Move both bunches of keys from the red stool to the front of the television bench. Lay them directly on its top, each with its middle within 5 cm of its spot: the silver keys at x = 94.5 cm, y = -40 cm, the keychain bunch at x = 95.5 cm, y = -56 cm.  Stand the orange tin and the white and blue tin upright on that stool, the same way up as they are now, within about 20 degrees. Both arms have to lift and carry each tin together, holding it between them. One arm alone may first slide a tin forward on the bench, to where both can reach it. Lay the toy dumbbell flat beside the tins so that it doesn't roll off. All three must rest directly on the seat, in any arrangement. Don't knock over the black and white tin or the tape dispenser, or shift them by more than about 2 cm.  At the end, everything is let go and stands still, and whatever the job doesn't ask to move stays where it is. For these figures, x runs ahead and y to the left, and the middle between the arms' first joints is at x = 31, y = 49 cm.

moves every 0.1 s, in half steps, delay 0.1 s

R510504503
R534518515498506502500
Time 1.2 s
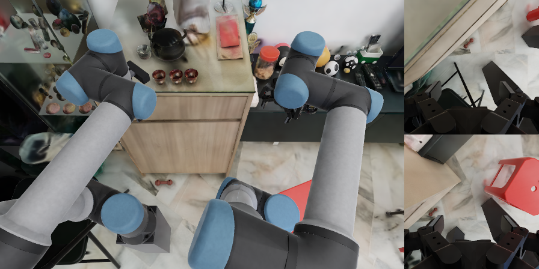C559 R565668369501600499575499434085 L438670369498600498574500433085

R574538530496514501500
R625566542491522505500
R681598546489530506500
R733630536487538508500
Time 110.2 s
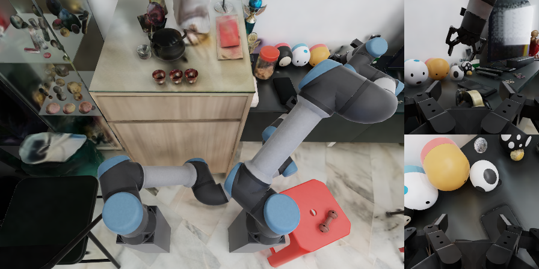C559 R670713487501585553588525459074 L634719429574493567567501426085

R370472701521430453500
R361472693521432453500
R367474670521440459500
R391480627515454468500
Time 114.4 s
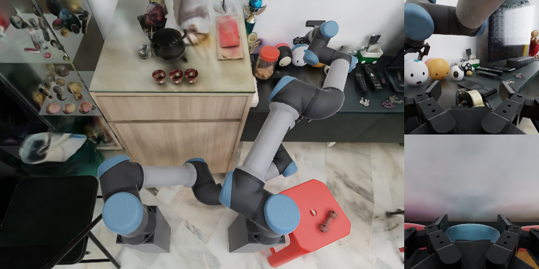C559 R646721535500577564600500500074 L634719429574493567567501426085

R500504502
R500506502
R500506502
R500506502
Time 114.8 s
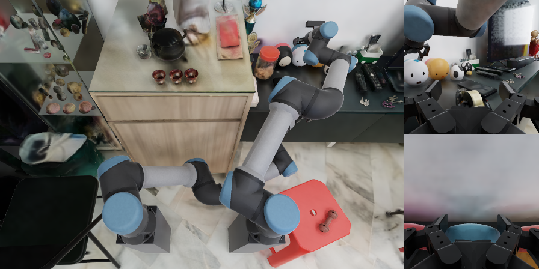C559 R646721535500577564600500500074 L634719429574493567567501426085

R500506500
hold
hold
hold
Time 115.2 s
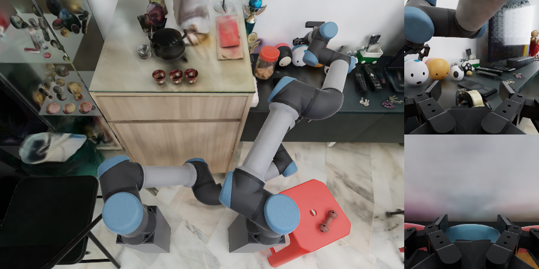C559 R646722536500577564600500500074 L634719429574493567567501426085

hold
R499502496496500501500 L500500500500500500460
R499502492494500501500 L500500500500500500460
R498502486490500500500 L500500500500500500460
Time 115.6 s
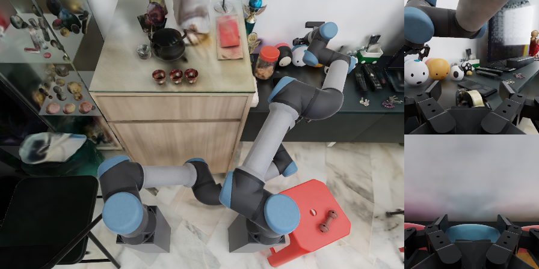C559 R646722535500577564600500500074 L634719429574493567567501426085

R499498480486500500500
R500494472482500499500 L500500500500500500460
R501492466478500501500 L500500500500500500460
R500490460474500500500 L500500500500500500460
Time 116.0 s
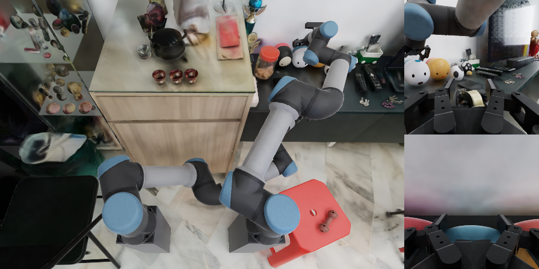C559 R646724533500581558600500500074 L634719429574493567567501426045

R500490458472500500500 L500500500500500500460
R501488456474500498500 L500500500500500500460
R501486456478500499500 L500500500500500500472
R501484454486500498500 L500500500500500500487
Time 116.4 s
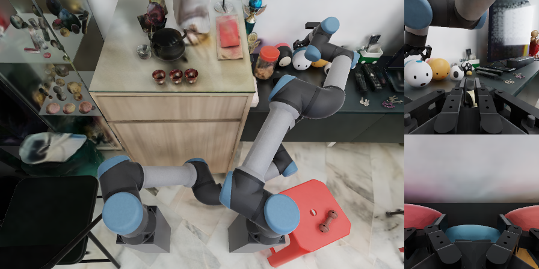C559 R646725527500588548600501500074 L634719429574493567567501426005

R501484454492500499500 L500500500500500500494
R501484454
R501484452
R503484452 L497504508495496505500
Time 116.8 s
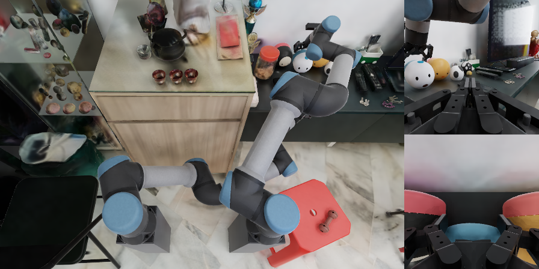C559 R646725522500589545600501500074 L634719429574493567567501426001

R505486452 L493506517491492509500
R509486453502502498500 L490508525486488512499
R511486453502506498500 L489510531482486513499
R515486454502508498500 L487510532481484515499
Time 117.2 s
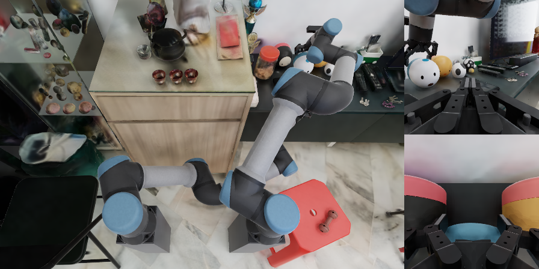C559 R646725516500590544600500499074 L633720431572499569569500428001

R517486454502510500500 L487510534481484515499
R519486454502510500500 L484510536481484515499
R519486454502510500500 L484508536481484515499
R515486466500508498500 L488506528486486512499
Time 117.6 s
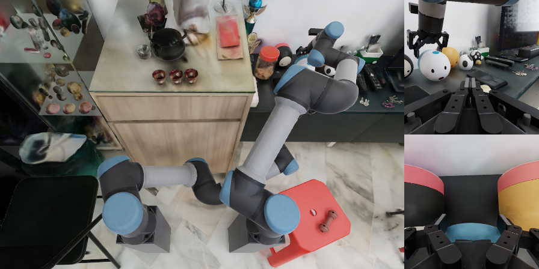C559 R647725511501590545600501496074 L632721434568508573573500432001

R515486468500508498500 L486506528484486512499
R515486470500508498500 L486506528484486512499
R514486478502506498500 L488504524488490510499
R513486480 L488504526488490510499
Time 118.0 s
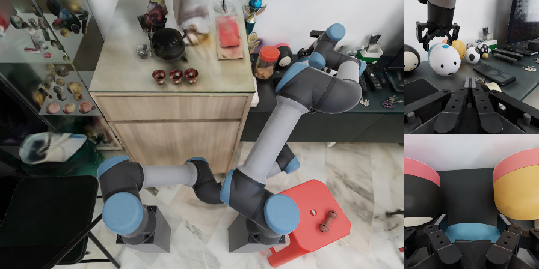C559 R649724507503590544600501492074 L631723438562518576577499437001

R511486481502504498500 L488504526488490510499
R511486483 L488504524489490508499
R509488493498504500500 L488502523489490508499
R508490501494502501500 L489502519491490507499
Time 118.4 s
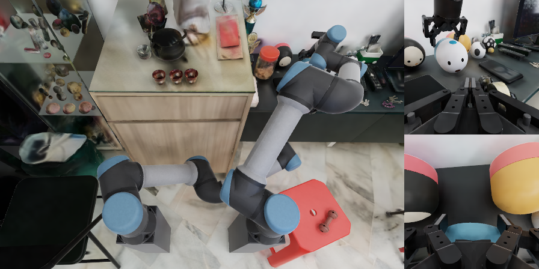C559 R649724505504590544600500491074 L630723440559523577579500439001

R507490509490502500500 L491500517491492507499
R506492513490502500500 L492500515493492505499
R505496517488500500500 L492500513493494505499
R503498517490500500500 L492500513495494505499
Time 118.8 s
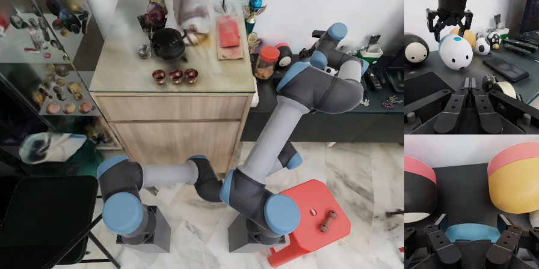C559 R650724505504591541600500490074 L629724442556528578582500442001

R504498515492500501500 L494500511495496503499
R502498512492500501500 L494500511495496503499
R502498512492500501500 L495500509
R500498512492500501500 L495500509496496501499
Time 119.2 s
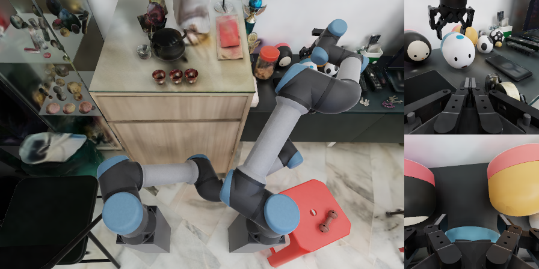C559 R650724507503593537600501490074 L628724443554531579583500444001

R500498512494500499500 L495500509
R500498510494500499500 L495500509498496502499
R500498510 L495500509497496504499
R500498510494500499500 L497502508
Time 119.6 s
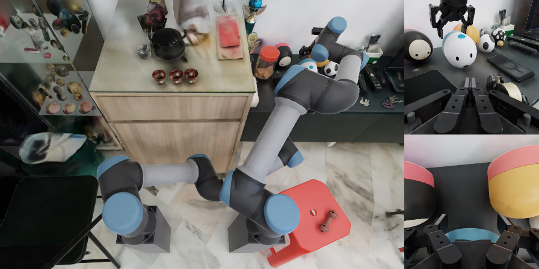C559 R650724508503594534599500490074 L628724444553532579583500445001

R500498510 L497504508
R500498510494500501500 L497504508497498504499
R500498510 L497504508495496503499
R500500510494500501500 L497504510
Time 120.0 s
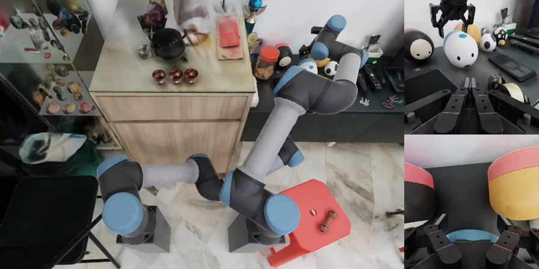C559 R651724509503595532599500490074 L628724444551533579584501445001

R501500508 L497504510
R501500508494500501500 L497504510
R501498508 L497504508
R501498506 L497504506
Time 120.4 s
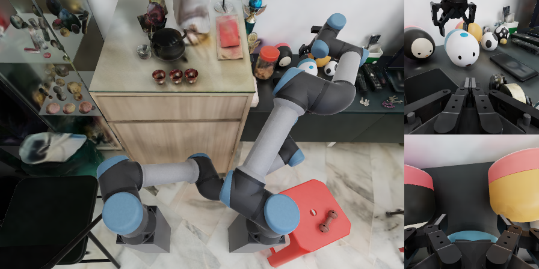C559 R651725510503595530599500490074 L628724445550535579584501446001

R501496504 L497504504
R501496504
R500496502
hold
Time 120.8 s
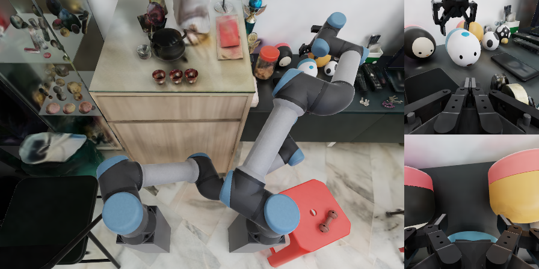C559 R651724510502596528599501490074 L627725446550535579585501447001

hold
hold
hold
R499498492496506499468
R499494482492512501468
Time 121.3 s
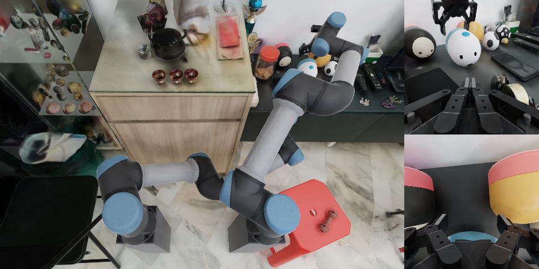C559 R651724510502596528599501490074 L627725446550535579585501447001

R498494473492512501468
R497494469494510499490
R497492467496506499477
R497492469496504499491
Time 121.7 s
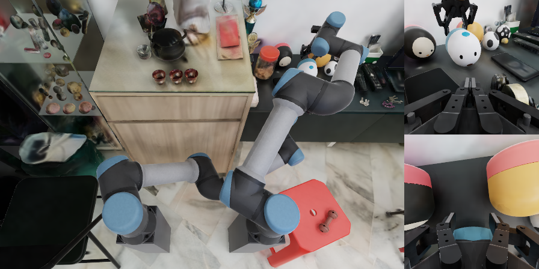C559 R650725507503597525599500485041 L627725446550535579585501447001

R502492474496508501500
R507492479494514501500
R508492475494516501500
R507492469494514501500
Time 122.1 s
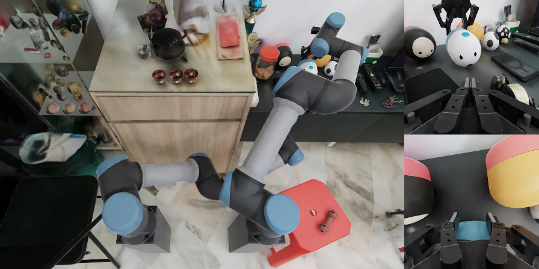C559 R650725505504597523598500483041 L627725446550535579585501447001

R504490462496510501500
R499492455496506501500
R497492453
R495492451496502499500
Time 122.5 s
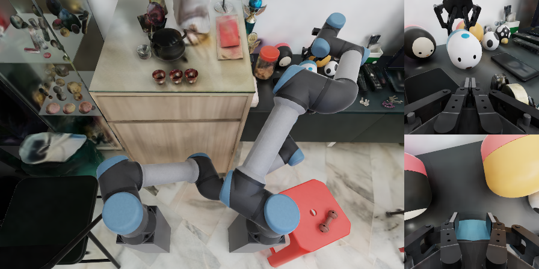C559 R650725500504598520598500478041 L627725445550535579585501447001

R495492451
R495492451496500499500
R495492451496500501500
R495492451
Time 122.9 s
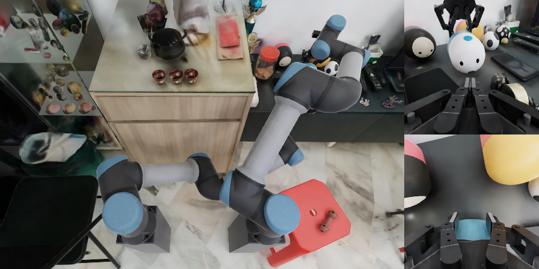C559 R649725496504598519597500478041 L627725445550535579585501447001

R503492456496510501500
R508492463496518501500
R513492468496528501500 L503504505495500503499
R516492472496534501500 L505510509493500503499
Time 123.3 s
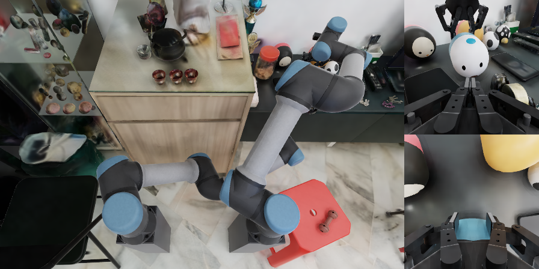C559 R649725490504599516596500474041 L627725445550535579585501447001

R518492474496536501500 L508514513493500505499
R518494474494538501500 L509514518491498505499
R518494476494536501500 L511514522491498507499
R516494478496534501500 L513514522491498507499
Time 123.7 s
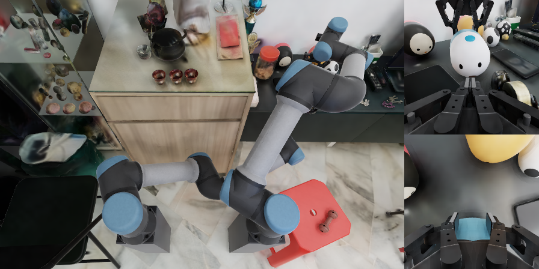C559 R650725488505599514592500461041 L628727446549538578585501447001

R515492480496530501500 L513514522491500507499
R513492484496526501500 L513514522491500505499
R510492487498518502500 L509508518491500503499
R511492496495512503500 L508506515493500503499
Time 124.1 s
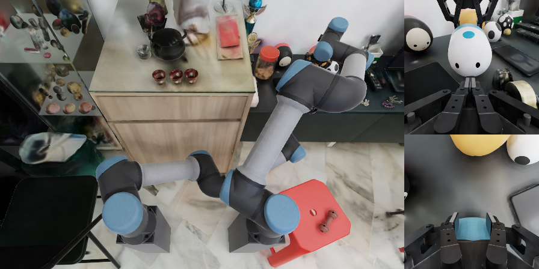C559 R651725485506599510586500449042 L630730449548543577585501447001

R512494502493506505500 L506502513
R513498508491504507500 L504502513
R515502510489502506500 L504500511496500501499
R515504510489502506500 L502500510
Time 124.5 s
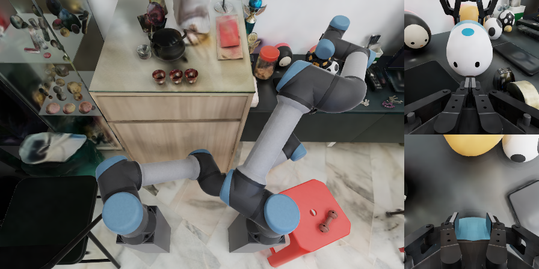C559 R652724486504600507585500447042 L630731450547545576584501446001

R513504510489502506500 L502498510
R511504508491500507500 L503498509
R509506505491500507500 L503496509498498502499
R508508503491500505500 L503496509
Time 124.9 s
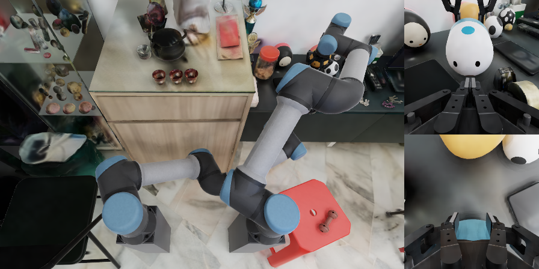C559 R653725487502600503584500446042 L631732450547546575584501446001

R508510503493500505500 L503496509
R506510501493500505500 L503496509
R506510501493500505500 L501496508
R506508501493500503500 L501494508498500500499
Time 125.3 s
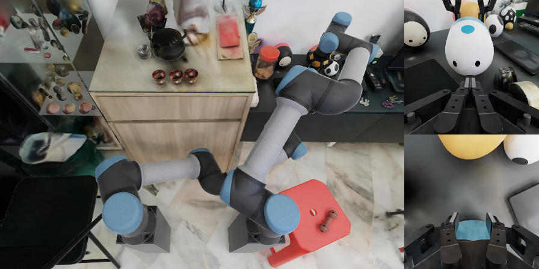C559 R654726488500600500584500446042 L631732451547547575585501447001

R506508501493500503500 L501494508
R506508501495500503500 L501494506
R504508501495500503500 L501494506498500500499
R504510501495500503500 L501496506
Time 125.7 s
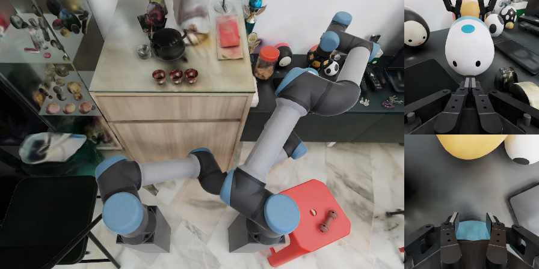C559 R654726488499600497584500447042 L631732451547547575584501447001

R504510501495500505500 L501496506498500502499
R504510501495500505500 L501500504
R504510503493500505500
R504508501495502503500 L502502502
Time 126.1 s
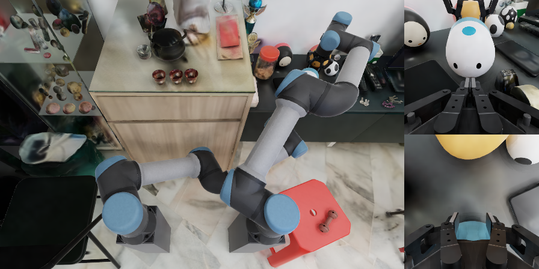C559 R654727489497600495585500447042 L631732452547548574585501447001

R504506501
R504504501
R504502499
R502502498
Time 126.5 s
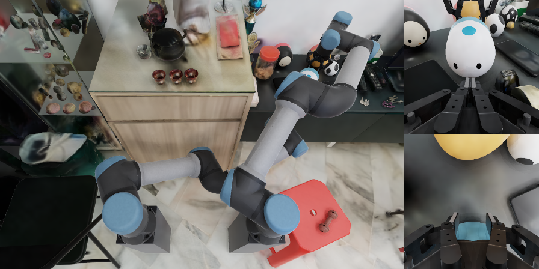C559 R655728489496600494584500446042 L632732452546548574585501447001

hold
hold
hold
hold
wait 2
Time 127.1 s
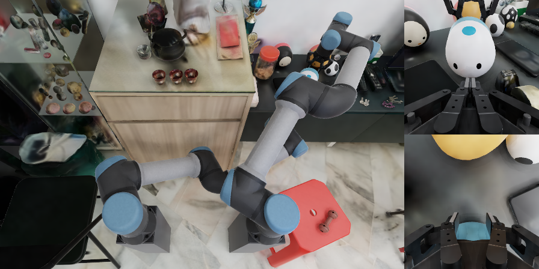C559 R655728489496600494584500446042 L632732452546548574584501447001

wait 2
R500496502
R500494502
R500494502
R498496500497498495489 L502500502497494495499
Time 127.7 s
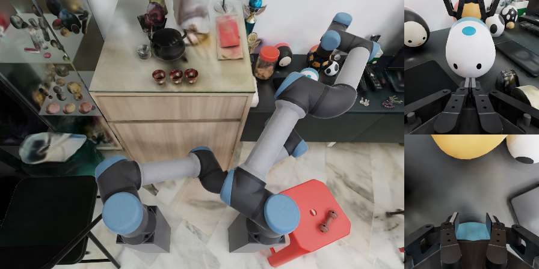C559 R655729489496600494584500446042 L632732452546548574585501447001

R496496499495496491489 L505500507495490491499
R494496499492496487489 L507498509492486487499
R490500498490496484490 L510496512491484482499
R488500498489496482495 L510494514491484480499
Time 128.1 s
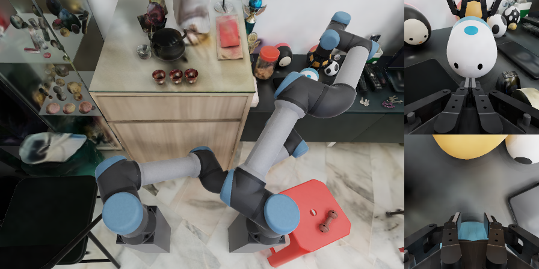C559 R655728489499600492585497447033 L632733453545548575586498449001

R488500498489496480500 L512492514491482478499
R487500492490496484500 L513492518493486483499
R486502488494498489500 L513494520496490489499
R488500486495498493500 L513494518497494493499
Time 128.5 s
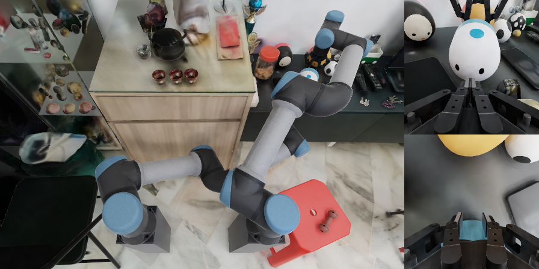C559 R653728488507599487585488448030 L633732455544547577589489456001

R488500486 L512494516
R492500489 L508494513
R493500491 L504494511
R493500493 L503494509
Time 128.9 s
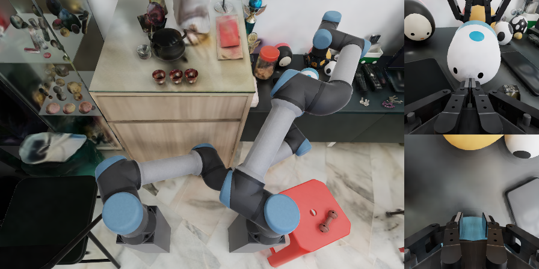C559 R652728486508599486585486449030 L634732456543547577589487457001

R495502495 L503494509
R494498497 L503492509
R496496497 L501490506
R494486497 L501480506
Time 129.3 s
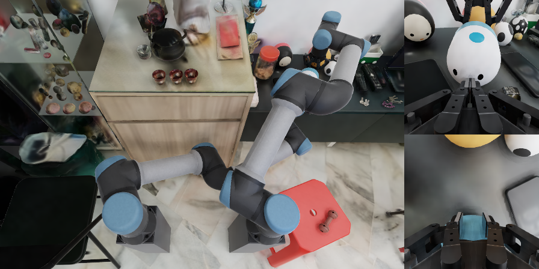C559 R652728486508599486585486449030 L635732457543547577589487457001

R494478497 L499470506
R495468495 L499462506
R495462495 L497454506
R495458495 L497448506
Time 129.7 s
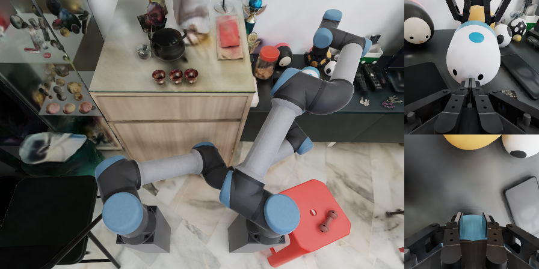C559 R652725486509599487585486449030 L635729457544547577589487457001

R495458495 L497446506
R495468495 L497456506
R495480495 L495468505
R493490495 L495478505
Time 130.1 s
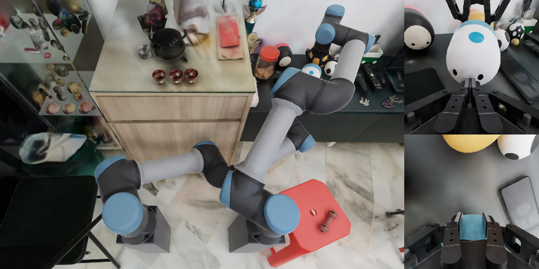C559 R652720486509599487585486449030 L636725457543547577589487457001

R493496495 L495484505
R493500495 L495486505
R493502495 L495488505
R493502495 L495488505
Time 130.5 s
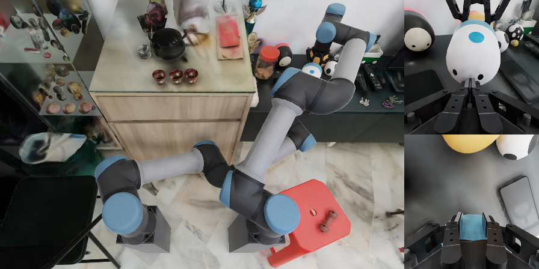C559 R652719486509599487585486449030 L636724457544547577589487457001

R493502495 L495488505
R493502495 L495490505
R493502495 L495490505
R495504495 L495490505
R495504495 L495490505
R493504495 L495490505
R493504495 L495490505
R493504495 L495490505
R496498485 L496482497502502498499
R498490475498502502500 L498476490
R499484465 L499470482503504496499
R500482460495504503500 L500468476504504499499
R500482458495506503500 L500472476504506499499
R501484456495506503500 L500474474504506499499
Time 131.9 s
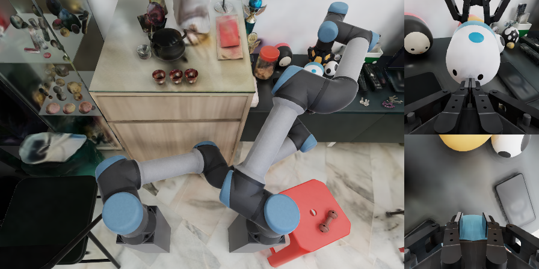C559 R653716484509599488584486448030 L636720455545546576589487455001

R501484454495506503500 L498476473504506499499
R501484452495508503500 L498476471504506499499
R501484452495508503500 L499476469502508498499
R502484450495508503500 L499476469502508498499
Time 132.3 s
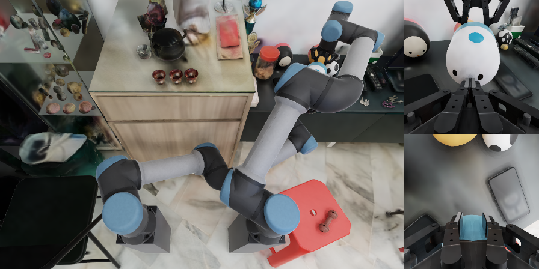C559 R655712479508599487582486445030 L637717451548544576587487452001

R502484450495508505500 L499476469502508498499
R502486450495508505500 L499478467504508499499
R499488453493506505500 L498480471504506499499
R499490451493508505500 L501482470504508501499
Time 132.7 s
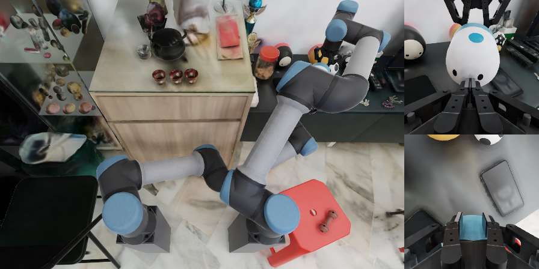C559 R656709474507599487581487442030 L637713446551543575585487449001

R501490452495508503500 L501484470502508500499
R502492448495508505500 L501486468502510500499
R502492448495510505500 L501488468502510500499
R502492446495510505500 L501488468502512500499
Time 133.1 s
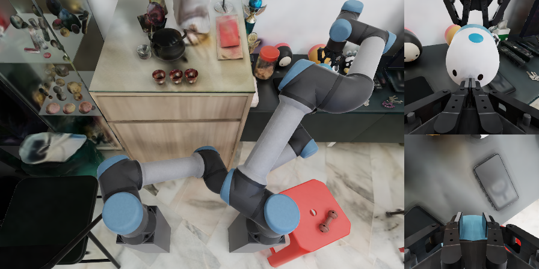C559 R658707469506599486579487440030 L638711442554542573583487446001

R502492446495510505500 L501488468502512500499
R502492446495510505500 L501488466502512500499
R500494449495510505500 L501490470502510500499
R500496447495510505500 L501494470502510502499
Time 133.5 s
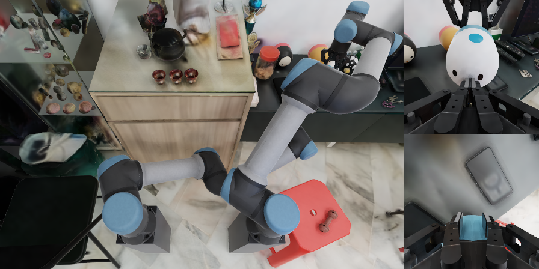C559 R659705465505599486577487437030 L638708438557541571580487442001

R502498448495510505500 L501496470502512502499
R502498446495512505500 L503498468502512502499
R503500444495512505500 L503498468502514502499
R503500444497512506500 L503500466502514502499
